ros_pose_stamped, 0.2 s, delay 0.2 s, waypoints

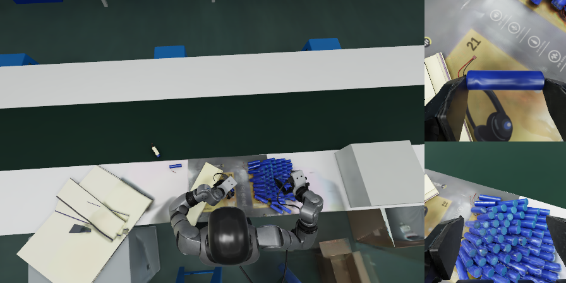R 232 -279 199, 73 32 -60, 37 -93 -4, 80. L 219 -38 60, 36 -47 -80, -80 -60 0, 67. Camera 68 55 1104, 36 -2 -93, -6 -100 0
right_pose: {position: {x: 0.2319, y: -0.2794, z: 0.1986}, orientation: {x: -0.881, y: -0.159, z: -0.434, w: 0.103}}
right_gripper: {position: 0.0798}
left_pose: {position: {x: 0.2189, y: -0.0376, z: 0.0595}, orientation: {x: 0.849, y: -0.426, z: 0.281, w: 0.139}}
left_gripper: {position: 0.0667}

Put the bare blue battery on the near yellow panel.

left_pose: {position: {x: 0.1570, y: -0.0487, z: 0.0498}, orientation: {x: 0.702, y: -0.648, z: 0.219, w: 0.201}}
left_gripper: {position: 0.0538}
